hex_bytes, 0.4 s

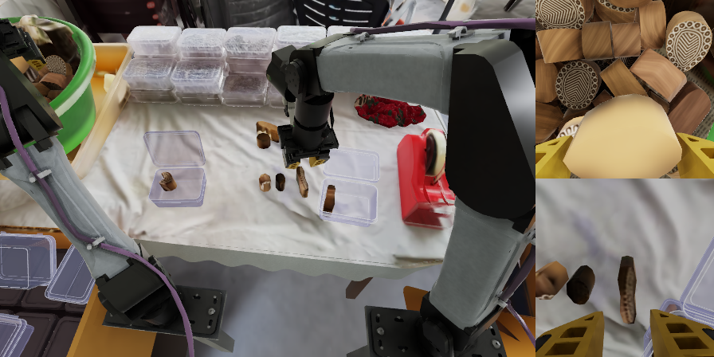R 49 471 372, -5 100 8, 99 4 16, 28. L -516 311 499, -28 91 32, 83 5 56, 64. Camera 548, -4 82 58, 100 5 0

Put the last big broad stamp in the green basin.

800800800800800800B338017FB7FE8007FB807BFA
